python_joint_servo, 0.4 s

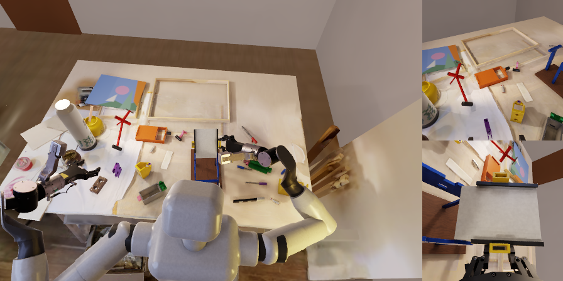R joints 44 53 -30 -122 3 19 56, 444 -68 213, 51 71 -49, 62 9 78, 28. L joints 80 42 -111 -122 -64 52 -58, 261 441 267, 76 -29 -58, -37 -93 -3, 71. Camera -195 -36 1152, 57 1 -82, 6 -100 3
right.servo_j([0.760, 0.920, -0.520, -2.121, 0.044, 0.326, 0.981])
right.gripper.move(0.028)
left.servo_j([1.399, 0.740, -1.940, -2.130, -1.121, 0.900, -1.010])
left.gripper.move(0.071)

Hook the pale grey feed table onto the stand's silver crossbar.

right.servo_j([0.739, 0.923, -0.527, -2.122, 0.032, 0.316, 0.966])
right.gripper.move(0.016)
